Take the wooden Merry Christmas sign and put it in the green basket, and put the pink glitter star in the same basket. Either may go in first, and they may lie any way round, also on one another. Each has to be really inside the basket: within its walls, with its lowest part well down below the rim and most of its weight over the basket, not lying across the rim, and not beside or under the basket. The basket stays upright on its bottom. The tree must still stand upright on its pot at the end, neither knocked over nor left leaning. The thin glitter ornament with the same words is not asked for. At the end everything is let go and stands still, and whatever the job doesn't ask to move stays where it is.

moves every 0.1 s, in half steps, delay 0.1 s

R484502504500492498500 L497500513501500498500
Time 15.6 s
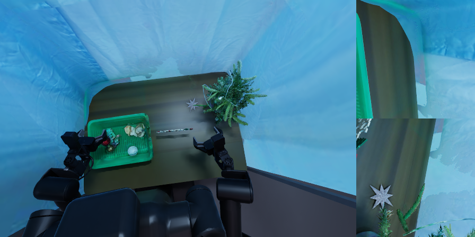C580 R529691269462557573589502545107e547660146 L394694270500560580600499501107e396686156

R469502509499484496500 L496502526501500494500
R448504514499470494485e578492546 L491502549502500489500
R434506517499460494485e595490566 L487502569503500485500e477514569
R436510515496454491475 L483500576504500483500e470510573
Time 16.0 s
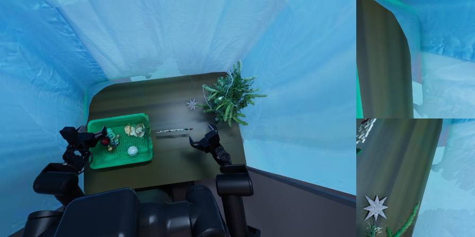C580 R521692270453559566582500558099e557659152 L394695277505560580600492500107e395688162

R442510514496450491483 L473500578503500485500
R453512511497450488476 L485500559502500489500
R461514507497452486483 L489498542503500493500
R466516504495452487476 L498500519e473494508
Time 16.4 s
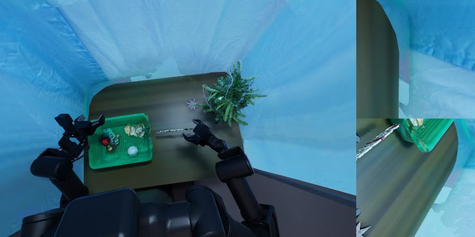C580 R510694272438565544556497583071e574656170 L391696290510558581599483500107e391689174

R472516502495450487483 L499500506e468492495
R479518499494452485485 L496504499
R483520498494452485492 L498504499
R485520497495452487495
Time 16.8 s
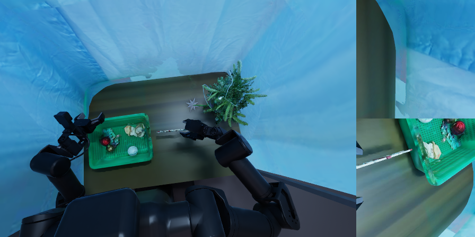C580 R504698272434573517523497597048e585648190 L390695292511557582598482499107e387689175

R489520498495454487500 Le472492492
R495516497498466490500 Le465488490
R498510499498474492500 L498506499
R498506499499486496500 L501504498
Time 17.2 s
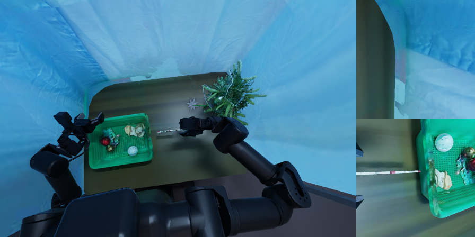C580 R502701270437578496493500600045e589640206 L390695292511557582598482499107e384687174

R501500504
hold
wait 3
R489516498500500500492
R480530494500500500492
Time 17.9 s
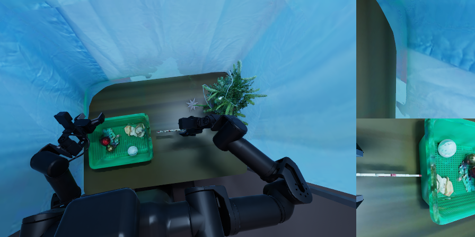C580 R501702270439579494490499599044e588639210 L390696291511557581598482499107e383687174

R470540493498500500481
R464544494498500500485
R469532497500500502491
R479518499
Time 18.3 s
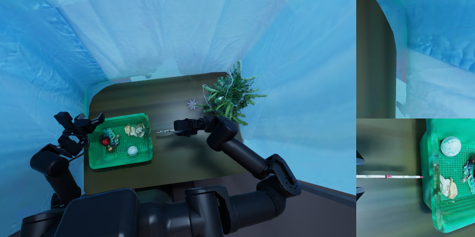C580 R496710269439579494489500599026e586645211 L390696291511557581598482499107e383687174

R490508500500500500475
R496502501500500500475
R499500502500500500486
hold
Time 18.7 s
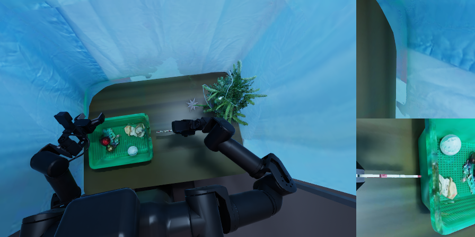C580 R494712269439579494489500599003e584648212 L390696291511557581598482499107e383687174

hold
hold
R500484502
R499470506
R492448510
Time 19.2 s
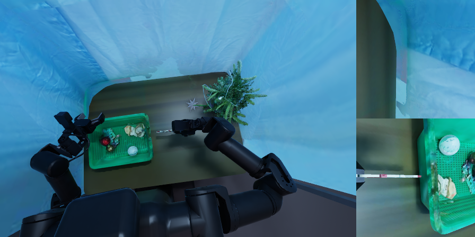C580 R494710269439579493490500599003e585647212 L390696291511557581598482499107e383687174

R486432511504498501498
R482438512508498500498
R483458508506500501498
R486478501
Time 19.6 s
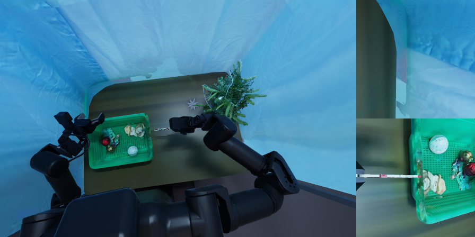C580 R492699271439579495489498599003e585646214 L390696291511557581598482499107e383687174

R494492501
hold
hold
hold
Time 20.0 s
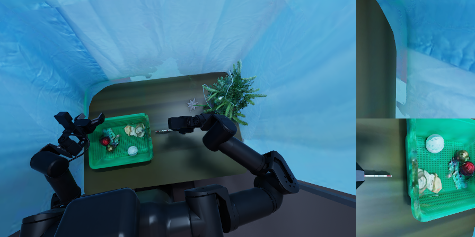C580 R491698271438579496489497599000e585646215 L390696291511557581598482499107e383687174

hold
R498518499500498500538
R496540499500500498538
R496574499496500499529
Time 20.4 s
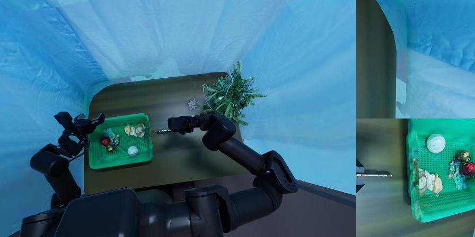C580 R491700271439579496489497599018e584647215 L390696291511557581598482499107e383687174

R494596499496500499511
R495606495496502499500
R495602495496502499500
R497580497496500499487
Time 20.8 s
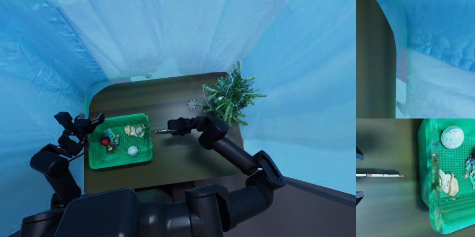C580 R490719272439579495489498599037e580655214 L390696291511557581598482499107e383687174

R498558499498500499487
R500538500500500500491
R500526498
R502514500498502500475
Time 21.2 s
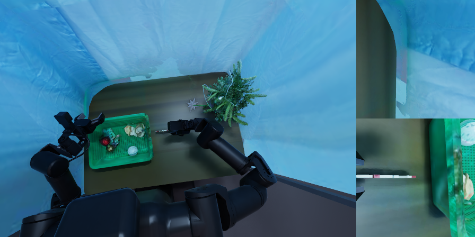C580 R489730272439579494489499599026e576660213 L390696291511557581598482499107e383687174

R501506498498500500475
R501502498500500498486
hold
hold
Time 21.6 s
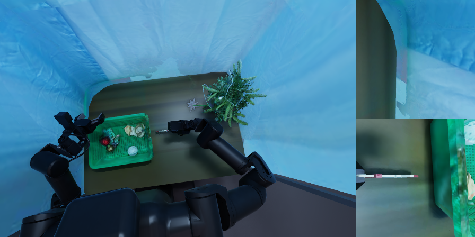C580 R489731271440579494490500599003e576661213 L390696291511557581598482499107e383687174

hold
R504488501
R509474504502500500498
R512446506
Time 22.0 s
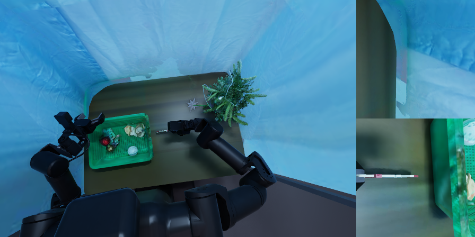C580 R490729271440580494490500599003e577660213 L390696291511557581598482499107e383687174

R515432505504500501498
R510440506
R507458503
R502478500
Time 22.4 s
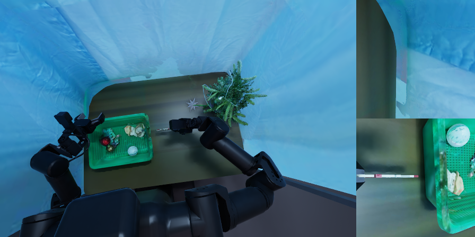C580 R492718273440580496490498599003e580654213 L390696291511557581598482499107e383687174

R502494500
hold
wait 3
R502476501504500501498
R502454501509500502498
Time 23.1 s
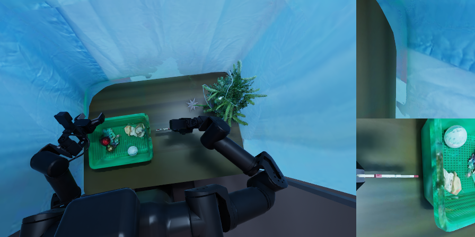C580 R492715272439579496490497599003e582653213 L390696291511557581598482499107e383687174

R495426503515498501498
R482406500516496500498
R454400498519496502498
R433406495519496502498
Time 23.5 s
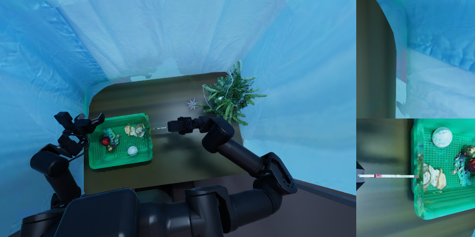C580 R489700273439579503488488599003e584648214 L390696291511557581598482499107e383687174

R406422491519494504498
R391438488519494504498
R379458483517494504498
R375472482517494504498
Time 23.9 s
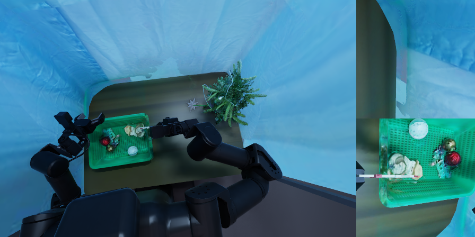C580 R471687271439578512487475596003e575656225 L390696291511557581598482499107e383687174

R374492478517494504498
R374506478517494504498
R380526477517496502498
R386540479519498502498
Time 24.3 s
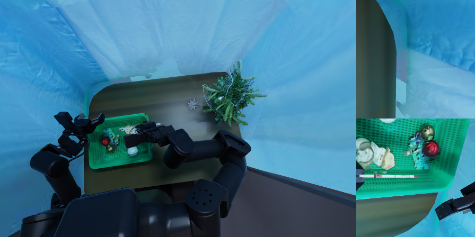C580 R446686268436574521487462592003e555666240 L390696291511557581598482499107e383687174

R395558481517498502498
R402572484517498502498
R419590488519500502498
R431604487517500502498
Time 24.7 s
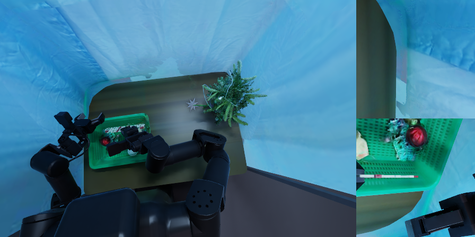C580 R425698267434568533489448585003e538673242 L390696291511557581598482499107e383687174

R457612490513500501498
R472612496512500499498
R490594500508500498498
R498572499504500499498
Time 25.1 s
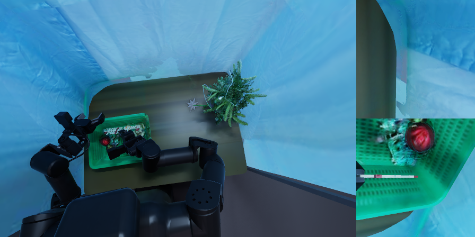C580 R416718266433562540490439579003e534679235 L390696291511557581598482499107e383687174

R503546503
R504534501502500500498
R502524501
R505524503
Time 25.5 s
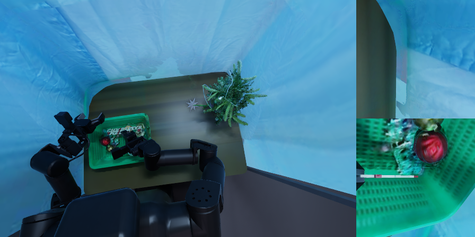C580 R416727267433561541490437577003e534681232 L390696291511557581598482499107e383687174

R504514499502500500528
R503506497502502500528
R501502496500500500521
R499500496500500500506
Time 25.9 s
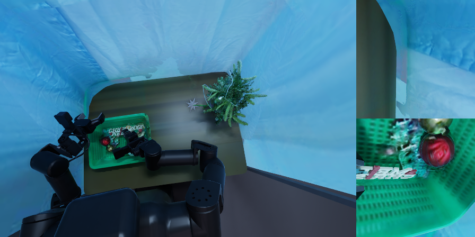C580 R417729267433561542491437577026e534681231 L390696291511557581598482499107e383687174

hold
hold
hold
hold
R500494482
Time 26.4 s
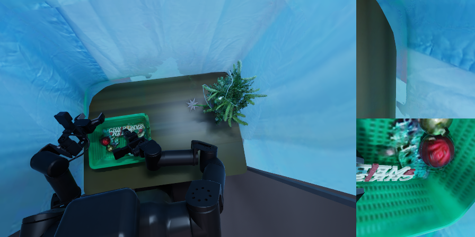C580 R417730267433561542491437577029e534681231 L390696291511557581598482499107e383687174

R502490465
R503466467
R502446481
R506432507500504502500
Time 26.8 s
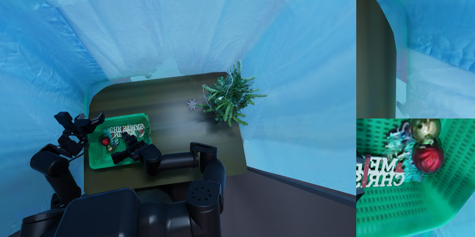C580 R418725261434562542491437577029e535682229 L390696291511557581598482499107e383687174

R511430522499508504500
R536422547499522513500
R559416567500534516500
R578436570498542517520
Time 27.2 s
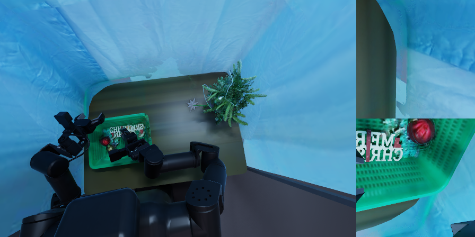C580 R423710267435558549503437578029e537681229 L390696291511557581598482499107e383687174

R584450571496546519520
R591476565494548520533
R590488561496548519523
R586500554494548520533
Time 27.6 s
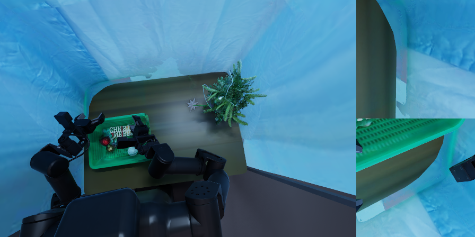C580 R440700282448550569537441572059e540684217 L390696291511557581598482499107e383687174

R584504552494548520523
R583514547494550518533
R582518545494550518523
R579524539494548518514
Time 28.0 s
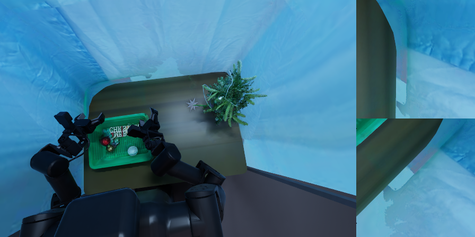C580 R457700293468546583567450554097e536688200 L390696291511557581598482499107e383687174

R581528539496548517500
R576532534494548518500
R575534532493550516500
R571534531494550518500e443500482
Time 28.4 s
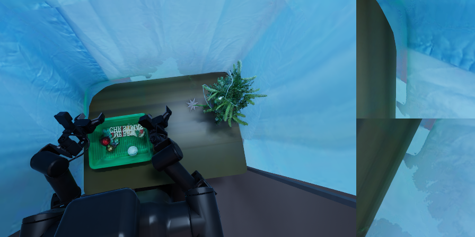C580 R473705301493546589588461527107e524689188 L390696291511557581598482499107e383687174

R568536527494550518500e469502507
R568532529495548515500
R564530530497548515500
R564532526497548515500
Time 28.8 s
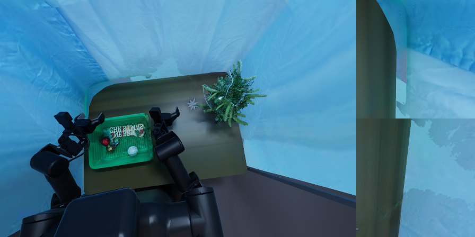C580 R486712306518550584596474495107e517689189 L390696291511557581598482499107e383687174

R561534525497548515500
R557536524498548517500
R552536523498548517500e505502548
R552538519497548515500e503500551
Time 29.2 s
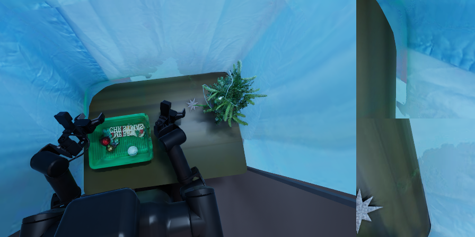C580 R498720310540556572591485461107e516690196 L390696291511557581598482499107e383687174

R551538517497548515500
R546538514498548517500
R543540510498548517500e498496552
R541540509497546515500
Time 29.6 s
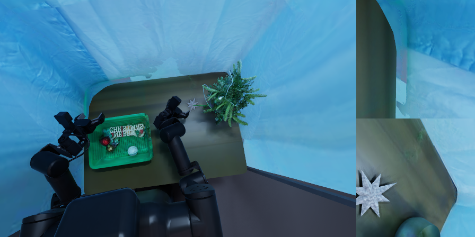C580 R508728312556564553572494431107e515690205 L390696291511557581598482499107e383687174

R539538509497544515500
R528532506499538515500
R524524507500532510500
R512514506499516506500
